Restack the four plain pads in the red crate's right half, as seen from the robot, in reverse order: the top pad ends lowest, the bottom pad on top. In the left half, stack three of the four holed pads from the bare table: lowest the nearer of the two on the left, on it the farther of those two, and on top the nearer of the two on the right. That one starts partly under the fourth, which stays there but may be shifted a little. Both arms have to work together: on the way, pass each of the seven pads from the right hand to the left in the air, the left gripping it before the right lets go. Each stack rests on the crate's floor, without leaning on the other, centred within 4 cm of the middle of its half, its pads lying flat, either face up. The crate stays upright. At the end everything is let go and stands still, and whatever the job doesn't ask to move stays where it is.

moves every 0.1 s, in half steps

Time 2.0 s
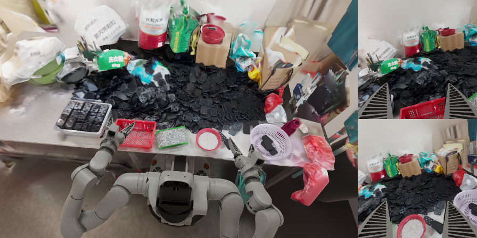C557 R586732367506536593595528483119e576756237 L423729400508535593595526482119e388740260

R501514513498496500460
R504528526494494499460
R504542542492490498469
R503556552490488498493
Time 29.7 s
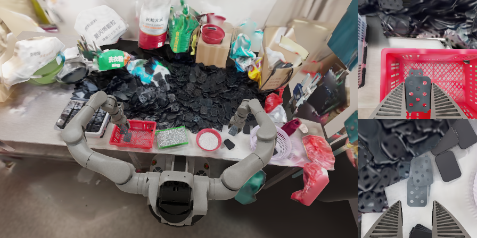C557 R611825436505600507584500445066e611717354 L403805429502599511600498491053e384688353

R500506500 L490502499e504492501
L494500500
L495490513
L496494509
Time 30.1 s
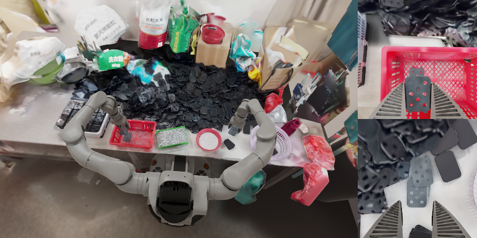C557 R611826436505600507584499445066e611718354 L403806428503599510600498492053e384687353

L494498507
L496500501
hold
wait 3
R500512500 L500520500496502501500
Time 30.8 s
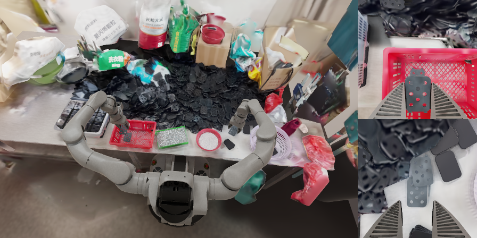C557 R610826436505600507584499445066e611718354 L402806429502599510600499491053e385688354

R500522502 L500540500491502502500
R502534500 L501578496487500503500
R504542501 L501604494483500502500
R504534501 L502606492487500501500
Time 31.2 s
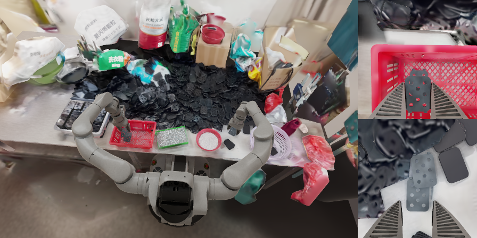C557 R610833437505600507584499445066e609721355 L401821429501600502600499491053e391692363

R502524500 L504596493494502500500
R502514500 L503568495
R504510501 L505546495
R504504501 L502522499
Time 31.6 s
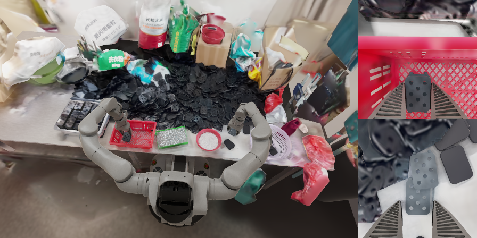C557 R610836437505600507584499445066e608723356 L402833428501600500600499491053e394698367

L502508499
hold
hold
R502500499500502500495 L500502500500500500519
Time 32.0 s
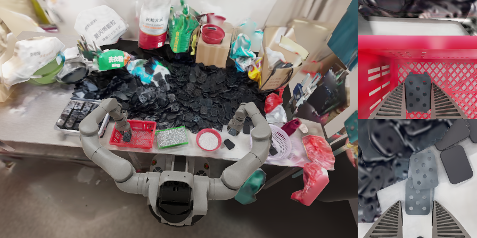C557 R610836437505600507584499445066e608723356 L402834428501600500600499491053e395698368

R502500499500502500495 L500502500500500500519
R500500498500500500494 L500500500500500500511
R500500498500500500494
R500500498500500500495
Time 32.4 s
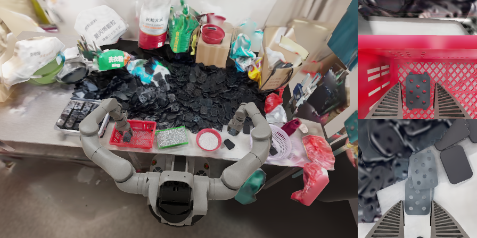C557 R611836437505600507583499445058e608723356 L402834428501600500600499491070e395698368

R500498500500500500494
R500498500500500500494
R500498500500500500494
R500498500500500500494
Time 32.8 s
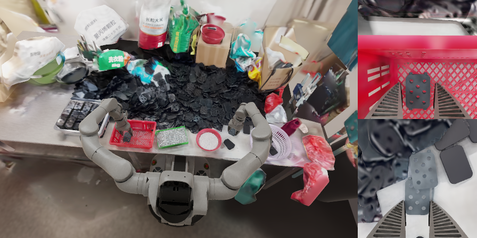C557 R611836437505600507583499445051e608723356 L402834428501600500600499491070e395698368

R500498500500500500495
R500498500500500500494
R500500500500500500507
R493490488 L500484500
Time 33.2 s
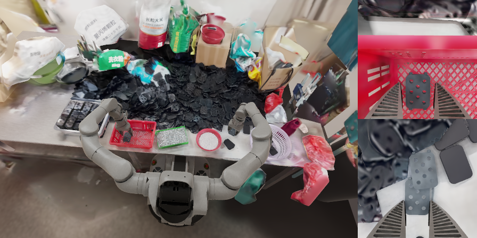C557 R610836436505600507584499445050e609722355 L401833428500600500600500491070e394698367

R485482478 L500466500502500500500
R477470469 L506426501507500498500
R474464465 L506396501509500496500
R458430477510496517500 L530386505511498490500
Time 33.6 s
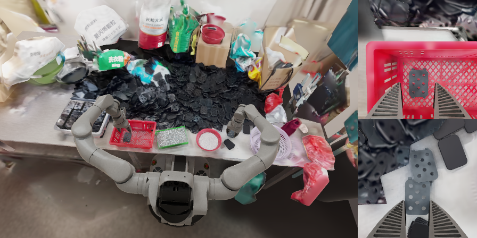C557 R605830429504600507584501446049e616718347 L402819428501600504600499491070e389692361

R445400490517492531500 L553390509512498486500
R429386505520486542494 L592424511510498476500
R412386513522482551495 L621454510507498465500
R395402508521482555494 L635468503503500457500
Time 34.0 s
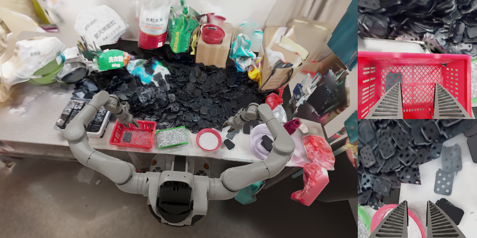C557 R590811430476595518585530456041e622714337 L419806430517598510598484492070e386688355

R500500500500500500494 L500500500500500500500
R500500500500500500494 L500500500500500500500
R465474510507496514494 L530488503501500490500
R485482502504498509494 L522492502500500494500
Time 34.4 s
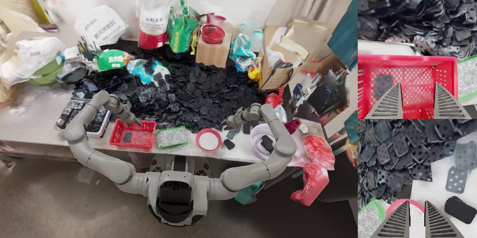C557 R584805431466592521583540460032e623714336 L425804431524596511597477491070e385688355

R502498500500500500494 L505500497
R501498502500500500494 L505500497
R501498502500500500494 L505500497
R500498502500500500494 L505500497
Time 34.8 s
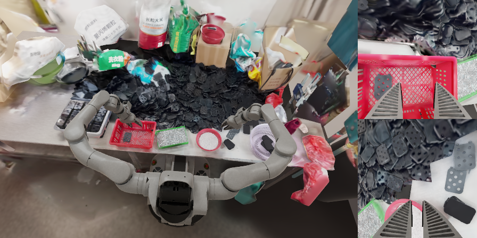C557 R584805430466592521582540460021e623714336 L426804431524596510597477491070e386688355

R498498501500500500494
R498498501500500500494
R498500501500500500494
R500500500500500500495
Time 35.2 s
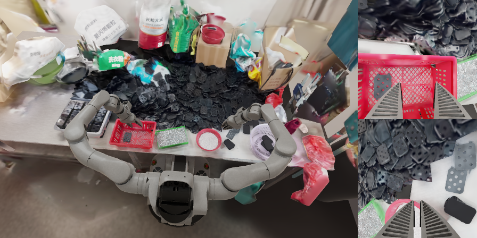C557 R584805430466592521583540460012e623714336 L426804431524596510597476491070e386688355

R500500500500500500495
R500500500500500500495
R500500500500500500495
hold
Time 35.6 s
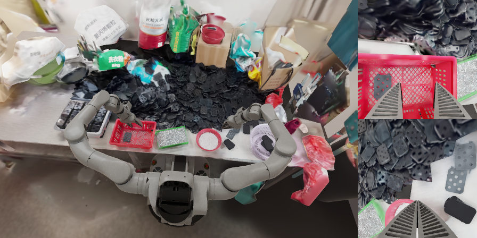C557 R584805430466592521583540460000e623714336 L426804431524596510597476491070e386688355

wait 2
R516514500496502493540
R531530500491506485540
R560556499487512472540
R583576496481516460534
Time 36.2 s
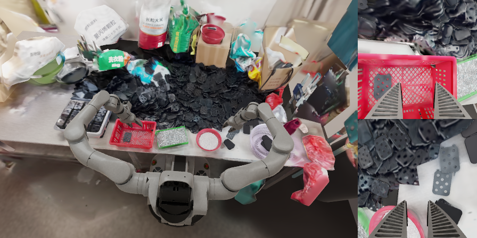C557 R594813430481597515585524453051e621714340 L426804431524596510597476491070e386688355

R576572494483516461524
R560560492487512464510
R535546492491508477500
R514538495495504486500
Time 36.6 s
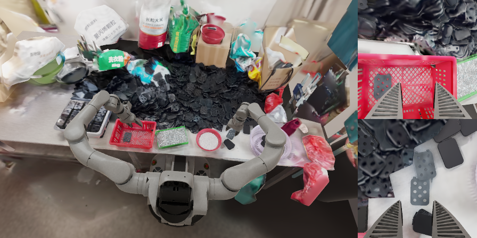C557 R604823429503600508583502445066e618715345 L426804431524596510597476491070e386688355

R510524494498502493500
R503512497
R503506497
R503504497
R503504497
R503504497
R502504499
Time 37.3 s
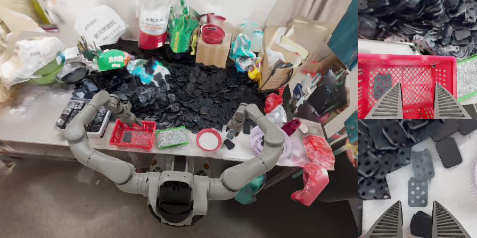C557 R605825429505600507583500445066e617715346 L426804431524596510597476491070e386688355

hold
hold
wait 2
R502512500
R502524500
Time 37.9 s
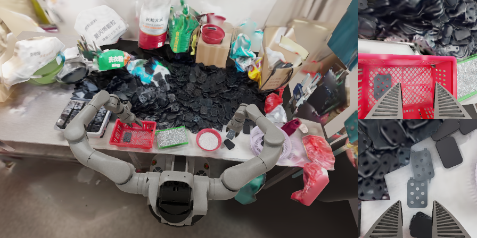C557 R605827429505600507583500444066e617716346 L426804431524596510597476491070e386688355

R502536499
R502542499
R500536498
R498526500
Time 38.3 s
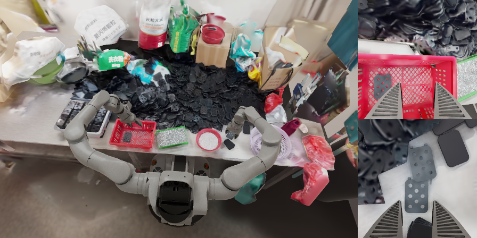C557 R606834429505600507583500444066e616719347 L426804431524596510597476491070e386688355

R500514502e493496511
R500510500e493494511
R500500500
R500500500
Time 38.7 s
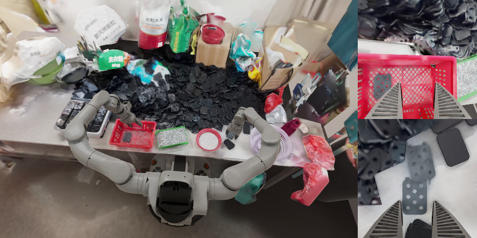C557 R607836428505600507583500444066e616719347 L426804431524596510597476491070e386688355

R499494496
R496490499
R495492503
R495494505
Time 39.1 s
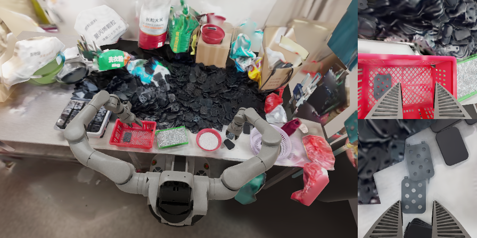C557 R607836427505600507583500444066e616719347 L426804431524596510597476491070e386688355

R492494506
R492494506
R492494506498500500500
R494494507e493490513
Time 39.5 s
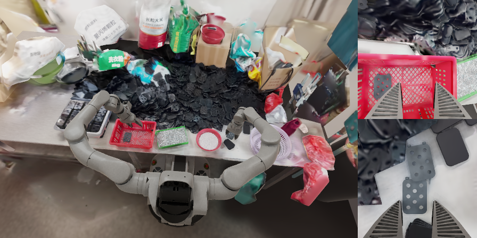C557 R606835428506600507583499444066e616719347 L426804431524596510597476491070e386688355

R492496506
R491492510
R492494506
R495496505
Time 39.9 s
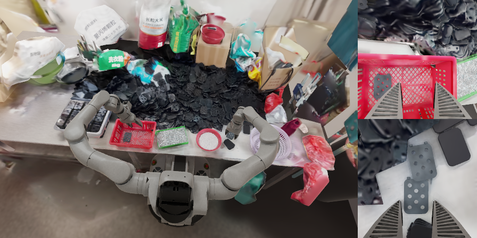C557 R606835428506600506583498444066e615718349 L426804431524596510597476491070e386688355

R495496505
R495496503
R498496501
hold
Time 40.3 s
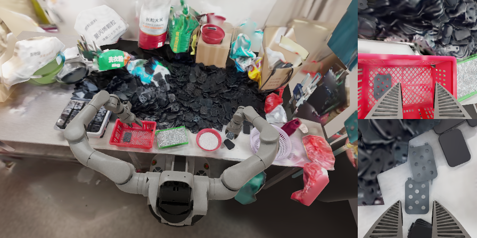C557 R605835429506600506583499444066e615718349 L426804431524596510597476491070e386688355

hold
hold
R498500500500500500495
R498500500500500500495
R500500500500500500494
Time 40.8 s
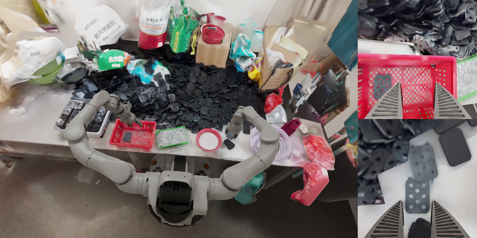C557 R605835429505600506583499444061e615718349 L426804431524596510597476491070e386688355

R500500500500500500494
R500500500500500500494
R500500500500500500494
R500500500500500500494
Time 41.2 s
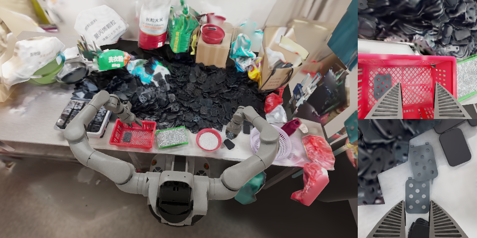C557 R605835429505600506583499444051e615718349 L426804431524596510597476491070e386688355

R500500500500500500494
R500500500500500500494
R500500500500500500494
R500500500500500500494
